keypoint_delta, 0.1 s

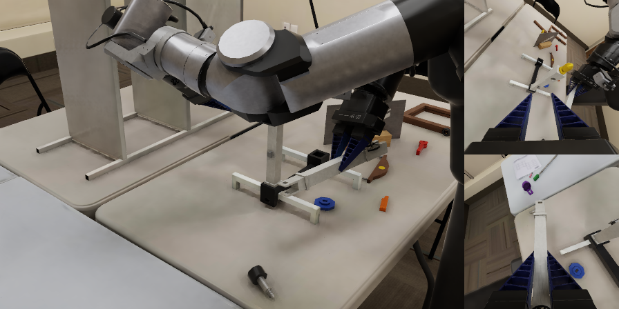R 208 479 900, -48 72 -51, -50 25 83, 24. L 15 379 973, 62 61 50, 79 -47 -41, 43. Camera 640, 0 45 89, 100 0 0

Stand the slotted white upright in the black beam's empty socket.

R501504523489512529524506491 L500500500497502502504498498
